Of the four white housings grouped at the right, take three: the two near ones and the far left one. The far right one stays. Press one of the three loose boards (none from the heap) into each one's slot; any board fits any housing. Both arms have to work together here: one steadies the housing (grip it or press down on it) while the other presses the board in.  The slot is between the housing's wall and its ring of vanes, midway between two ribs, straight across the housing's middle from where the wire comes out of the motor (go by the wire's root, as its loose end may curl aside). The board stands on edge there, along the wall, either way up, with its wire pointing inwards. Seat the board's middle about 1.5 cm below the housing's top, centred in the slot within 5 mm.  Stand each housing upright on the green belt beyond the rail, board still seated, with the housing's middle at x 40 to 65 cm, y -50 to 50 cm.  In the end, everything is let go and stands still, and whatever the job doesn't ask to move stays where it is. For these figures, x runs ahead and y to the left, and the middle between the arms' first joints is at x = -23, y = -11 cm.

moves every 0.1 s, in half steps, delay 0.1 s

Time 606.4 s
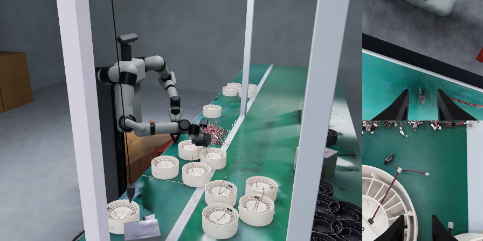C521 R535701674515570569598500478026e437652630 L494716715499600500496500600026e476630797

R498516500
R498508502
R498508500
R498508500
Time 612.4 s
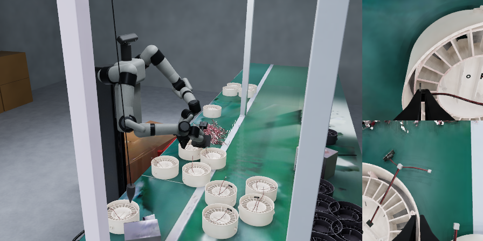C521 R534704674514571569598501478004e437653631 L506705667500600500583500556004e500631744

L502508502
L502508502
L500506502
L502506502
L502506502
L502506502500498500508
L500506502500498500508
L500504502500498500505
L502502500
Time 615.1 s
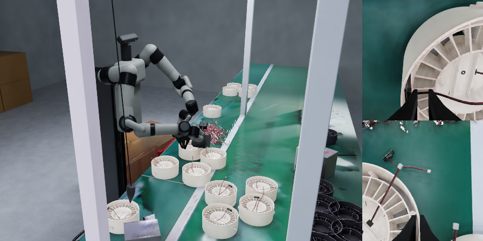C521 R534704674515571569598501478004e437653631 L507705666508600505581490558010e501628741

L498500502
L502498502
L501490504497502506500
L500480502494502509500
L498468500492502511500
L499460496490502510500
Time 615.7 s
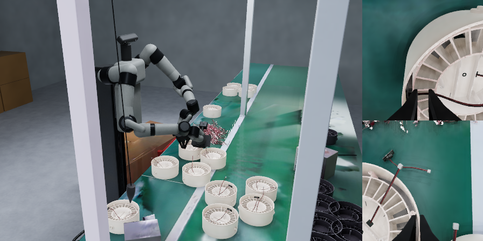C521 R534704674515571569598501478004e437653631 L507704667504600503581495558010e502627742

L501470496493502507500
L504486501
L502496500
L500494500
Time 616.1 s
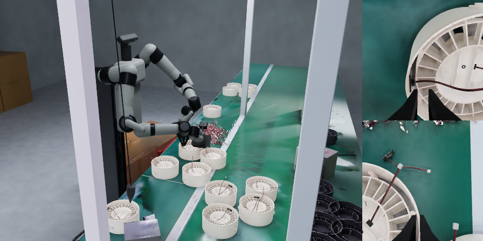C521 R534704674515571569598501478004e437653631 L507700666500600500581500558010e502625744

L500494500
L500496498
hold
hold
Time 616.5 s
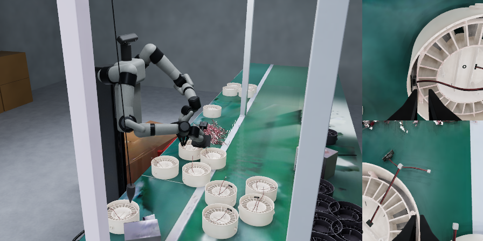C521 R534704674515571569598501478004e437653631 L506699666500600500582500557010e503625744

hold
hold
L484496507500498500516
L468492517500494500516
R500480500 L444492537502490498510
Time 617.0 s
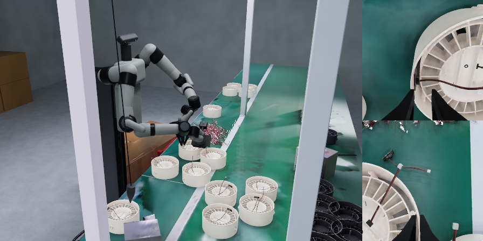C521 R534704674515571569598501478004e437652630 L505698666499600498581502558020e502625746

R500458500 L429498554504488499500
R502418500 L437496580502482500500
R502390498 L453496599502474500500
R516384468500512500497 L518506603504474499500
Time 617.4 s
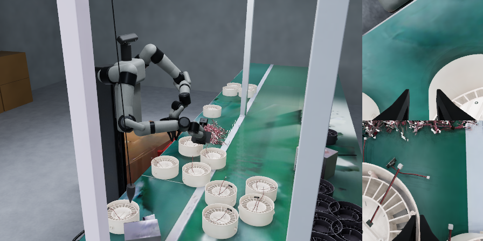C521 R534696674515571569597502477004e436651629 L492695676500600497576502565025e501624759

R530394434500530500497 L573510591506478499500
R538436403498544500497 L600522567502482498500
R540470395500550498497 L592534553502486498500
R538492391500554500497 L558552537502492500500
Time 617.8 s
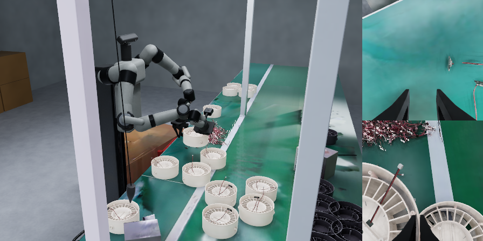C521 R540680663528571564591501459004e436647624 L502696691500600498567501575025e499619772

R533498396502554500497 L532558524502494500500
R535494399502552498497 L508550510
R535492399502554498497 L500540500
R532494402502554500497 L497522495
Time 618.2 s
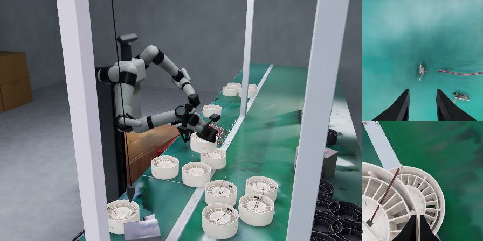C521 R548680637552572545565501424004e436650626 L511707697500600500563500578025e498623773

R532492404502554498497 L498508498
R531490406502554498497
R531486410500554498497
R532484416501554496497
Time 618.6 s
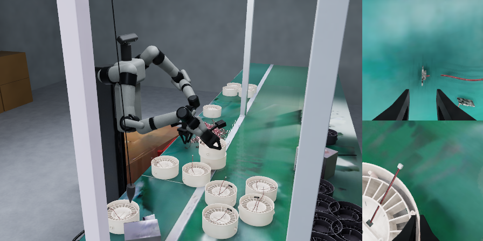C521 R553681618564573524535501406004e439652630 L511709696500600500563500578025e497624772

R532484416501554496497
R531486420503554496497
R530486424503554496497
R530508438501548496497
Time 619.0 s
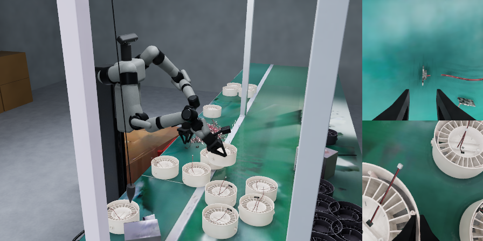C521 R558682597568573493490499400004e451652640 L511709696500600500563500578025e498625772

R529532451501540496497
R525556476503522496497
R516562493503510496497
R513552498
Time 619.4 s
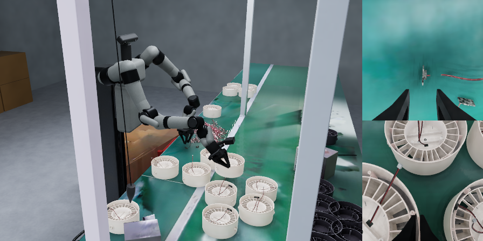C521 R561692588564573477467500406004e461648647 L511709696500600500563500578025e498625772

R509548498
R509532498
R509520498
R513504496
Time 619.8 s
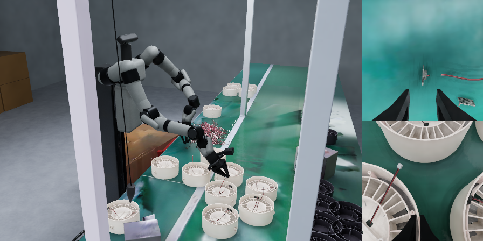C521 R560705588564573476466499406004e462647648 L511709696500600500563500578025e498625772

R513498498
R508500501
R506506501
R506502501
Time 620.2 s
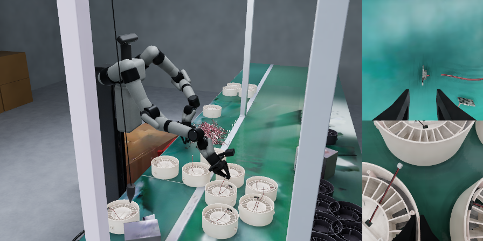C521 R562705587565572475466499406004e463646647 L511709696500600500563500578025e498625772

hold
hold
hold
R502500502502500498522
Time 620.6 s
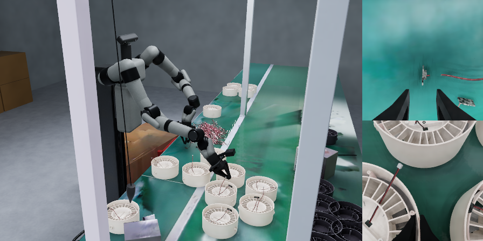C521 R562705587565572475466499406004e464645647 L511709696500600500563500578025e498625772

R502502502502500498522
R500500502500500498518
hold
R502496498
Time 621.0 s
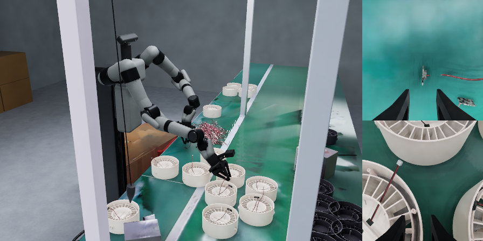C521 R562706588565572476466500406024e464645647 L511709696500600500563500578025e498625772

R502494498
R502496498
R502474498
R500454498
R495424517500488500500
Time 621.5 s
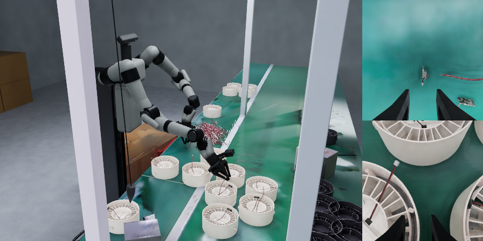C521 R561705587565572475465500406024e463646647 L511709696500600500563500578025e498625772

R487416538500476500500
R466454565498458502500
R446502582497446504500
R438532596501440508500
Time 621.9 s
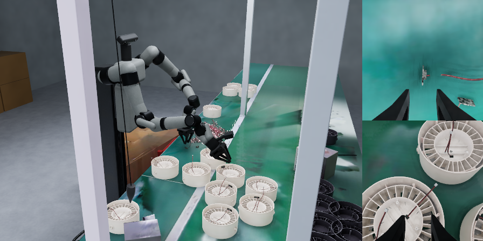C521 R561687599572569491487500401024e453653645 L511709696500600500563500578025e498625772

R438530596501438508500
R448512596499438504500
R454502597498436500500
R451508599498436500500
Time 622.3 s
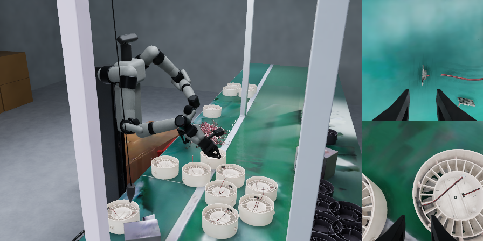C521 R552691616568571519525502403024e438658638 L511709696500600500563500578025e498625772

R449512602498436502500
R450512605500438502500
R451508609500438502500
R455512602500450502500
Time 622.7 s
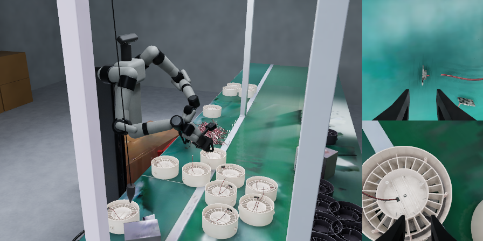C521 R542692640551571549568501427024e429656630 L511709696500600500563500578025e498625772

R458516594500462502500
R466512575498474500500
R470516562498482500500
R482512531498490500500
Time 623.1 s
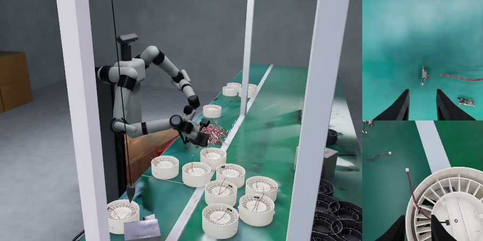C521 R535694658538571560584501445024e426656629 L511709696500600500563500578025e498625772

R492506511
hold
hold
hold
hold
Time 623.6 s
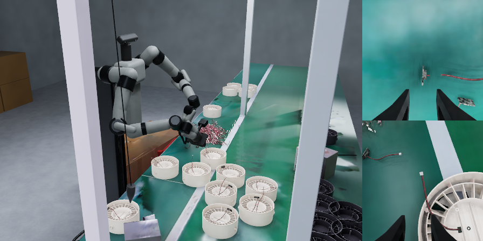C521 R534695660536571561585501448024e426656629 L511709696500600500563500578025e497625772

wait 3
R496508497500492500500 L500516502500502500500
R493518493500486502500 L499530504500504500500
R490530486501484504500 L495536503
R490530486502482502500 L496530499
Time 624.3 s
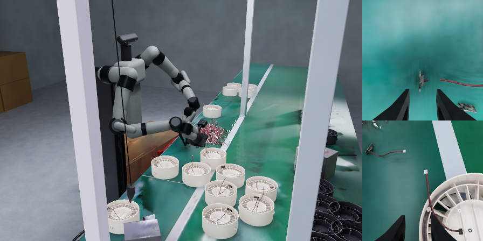C521 R533696660533571562588500453024e426656629 L511712697501600500564499577025e497626772

R496526491502488502500 L499522496
R499524494 L498520498
R500522498 L498510500
R500522502
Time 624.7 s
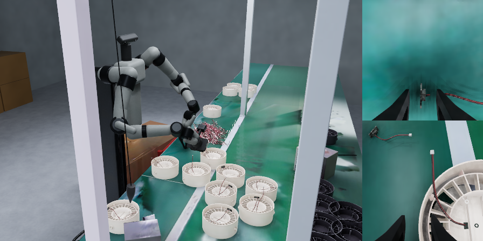C521 R531702657527571565592501460024e427654628 L511717697500600500564500577025e496629770

R502514500
R502508500
R502504500
R502504500
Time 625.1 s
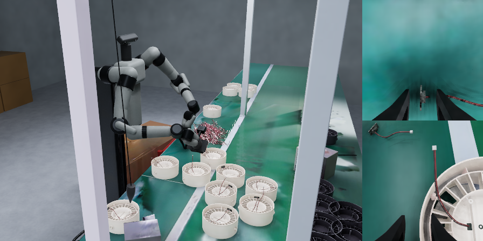C521 R531704658526571565592502461024e427655628 L511718697500600500564500577025e496630770

R502504500
hold
hold
hold
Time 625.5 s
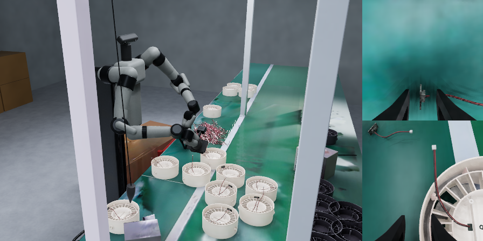C521 R531704658526571565592502461024e428655629 L511718697500600500564500577025e496630770

hold
R500500500500500500476 L500502500500500500481
R500500500500500500476 L500502500500500500481
R500500500500500500488 L500500500500500500491
R498502500 L500500500500500500505
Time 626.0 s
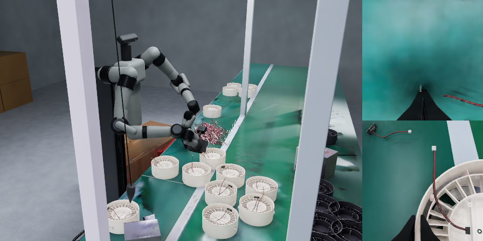C521 R532704658527571565592502460005e428655629 L511718697500600500564500577000e496630770

hold
hold
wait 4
R488486508500504500496
R479472514500510500496
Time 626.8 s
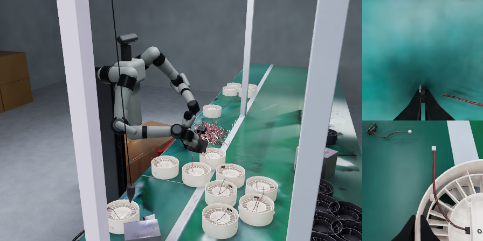C521 R532704658527571565592502461005e428655629 L511718697500600500564500577004e496630770

R453462532500522498496
R437462545498530498496
R421478555500534500496 L500476500
R417496552500536502496 L500454500
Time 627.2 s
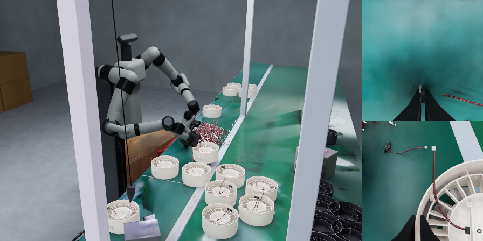C521 R524698665536571561586501449005e416657629 L511718697500600500564500577004e496630770

R429508544500532500496 L504414499
R443510536500526500496 L509390504
R463514524500518500496e460504517 L507372505
R481514513500510500496e479498504 L509368506
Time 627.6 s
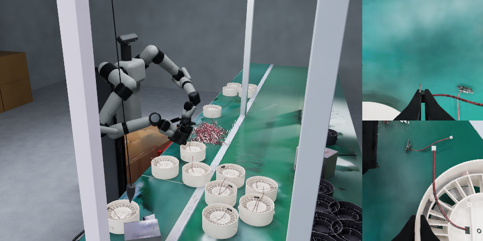C521 R508700674548571551571502430005e399662637 L510699695498600498565502576004e499620773

R496510501 L541398485503478496500
R500508500 L574430463503456496500
R502508498 L595474446502440498500
R504506499 L598494433500438498500
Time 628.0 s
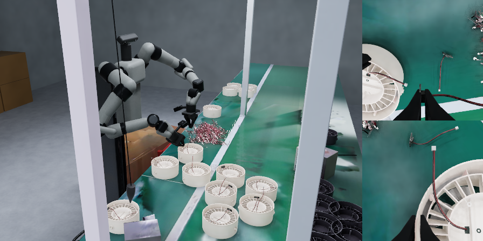C521 R506703675549572550569502428005e397662638 L520682692499600499548501588004e502609772

R504502499 L595508428500436500500
R504498499e505490483 L580512427502436502500
R504498499e506488479 L554518427502436502500
L533520423500436502500
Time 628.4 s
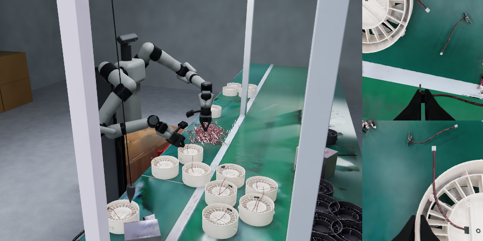C521 R507704675550571549569502428005e397661637 L539683678501600500503500600004e505613760

L500526421500438502500e502518433
L484530424500436502500e498514433
L455534425502442500500
Re505490483 L437530421500444500500
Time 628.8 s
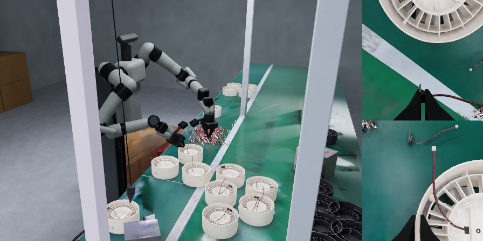C521 R507704675550571550569502428005e398661636 L541687664501600499458501591004e505618747

Re506488481 L424540435500454502500
L430540449502462502500
L459540470502478502500e487512459
L481540484500492500500e493506474
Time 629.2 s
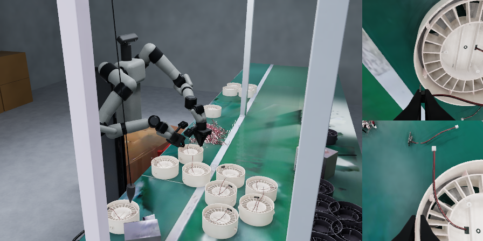C521 R507704675549571550569502428005e398659634 L529694652501600499432501574004e502624736

L496524499
Re503490486 L503510505
Re503490486 L499504504
L499504504
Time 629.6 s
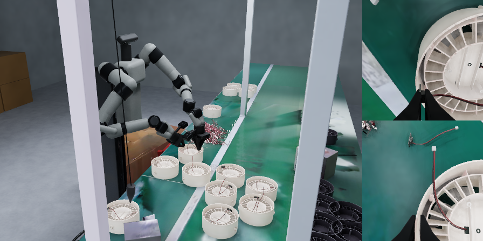C521 R507704676550571550569502428005e399659633 L528698650501600499431501572004e501625733

L499504504
L499504504
L499504504
L499502504
hold
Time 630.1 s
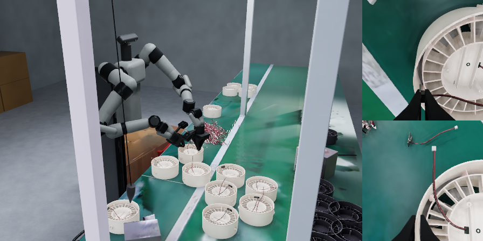C521 R507704675550571549569502428005e399658632 L528698650501600499431501572004e501625733

hold
hold
hold
L494514499500506500500
L488526498500512500500
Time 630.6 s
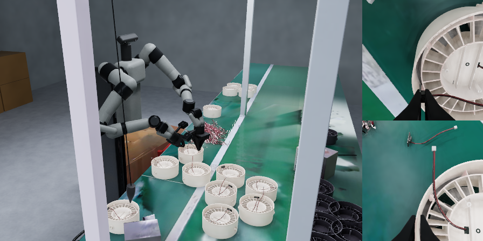C521 R507704675550571549569502428005e399658632 L528698651501600499431501572004e501625733

L486534499502512502500
L490532500500508502500
L496522497
L494518497
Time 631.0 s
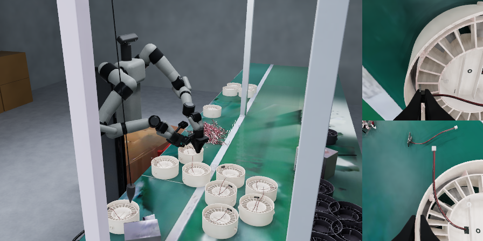C521 R507704675550571549569502428005e399658632 L527704652501600500434501575004e500627734

L496510497
L496504497
L496504499
L496504499
L496504499
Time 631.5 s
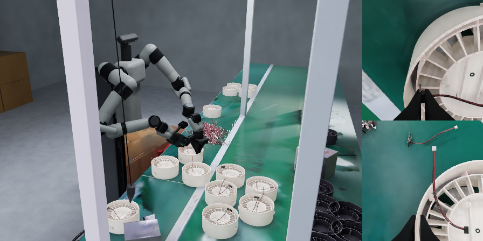C521 R507704675550571549569502428005e399658632 L527705651501600499435501576003e500628733

L496504499
L496504499
L496504499
L494496497
L493490495500502502500
L493496495
L496506497
L496506497
L496502499
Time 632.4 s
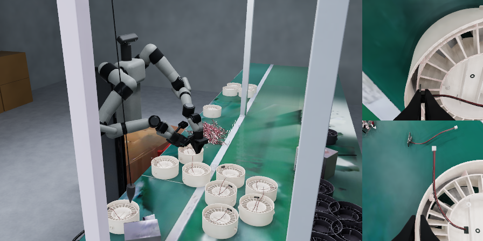C521 R507704675550571549569502428005e399658632 L526705651501600499435501576003e500628733

L496504499
L496502499
L496502499
L496502499
L496502499
L496502499
L496496499
L494490499
L496498499
L496506497
L500506500
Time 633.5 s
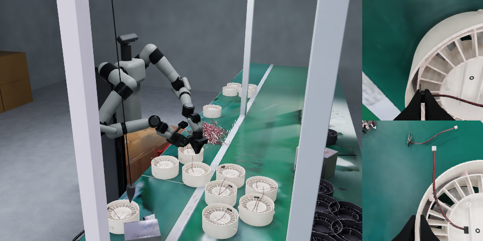C521 R507704675550571549569502428005e399658632 L526705650501600499436501577003e500628733

hold
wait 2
L498502500502500500508
L498502502502500500508
L498502502500500500506
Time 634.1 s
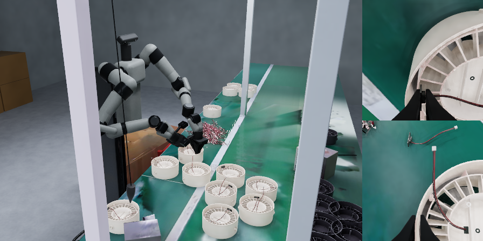C521 R507704675550571549569502428005e399658632 L526706650501600499436501577005e500628733

hold
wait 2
L496482499
L498464502
L490470512505500505500
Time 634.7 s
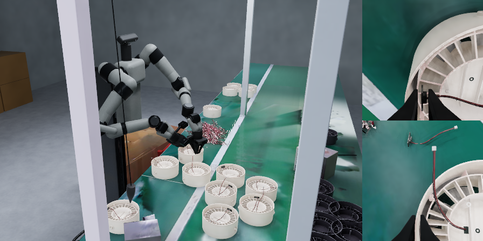C521 R507704675550571549569502428005e399658632 L525704650501600499437501577010e500628733

L487482526511500508500
L485506526513498508500
L491520517511498508500
L501520506505498505500
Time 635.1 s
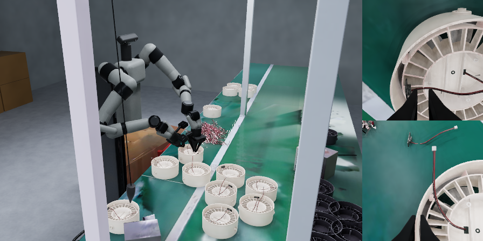C521 R507704675550571549569502428005e399658632 L523702653497600503437496578010e501626734

L501516496e499492484
L505504485e500486478
L514498478
L511500482
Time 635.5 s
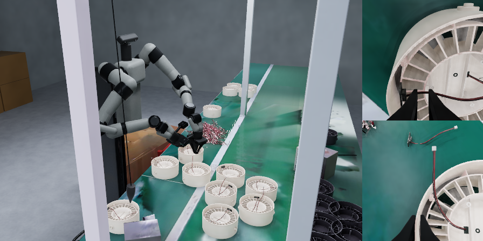C521 R507704675550571549569502428005e399658632 L524706653495600507436492577010e501625731

L511500484
L508502487
L508502489
L505500493
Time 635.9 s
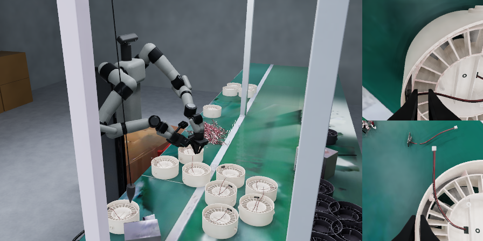C521 R507704675550571549569502428005e399658632 L525706651494600507437491577010e500624728

L505500495
L500500500e502490500
L497498504e505490505
L499488504495500495500
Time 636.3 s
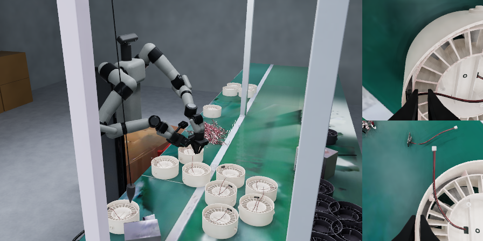C521 R507704675550571549569502428005e399658632 L525706651494600507437491577009e500623728

L497478504493500495500
L500468500491498492500
L510462502490498490500
L508474501495498493500
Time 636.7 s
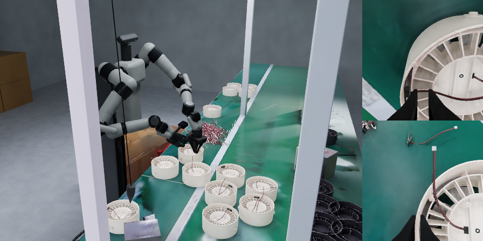C521 R507704675550571549569502428005e399658632 L524702650498600501437498578010e501622731

L506490503
L504498503
L503498505
L502498502
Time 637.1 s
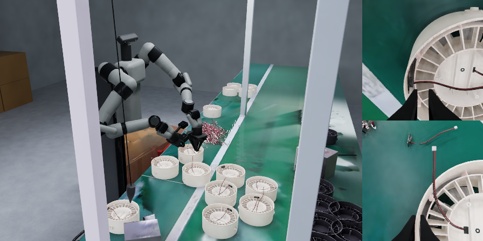C521 R507704675550571549569502428005e399658632 L525700651501600499437501577010e502621733

L502496502
hold
hold
hold
hold
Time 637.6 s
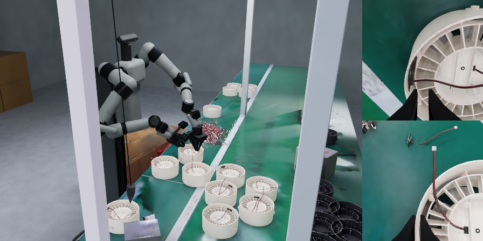C521 R507704675550571549569502428005e399658632 L525700651501600500436501577010e502621733

L493508505505500505500
L484514507510500510500
L489522506508500510500
L490524498505502507500
L495522495
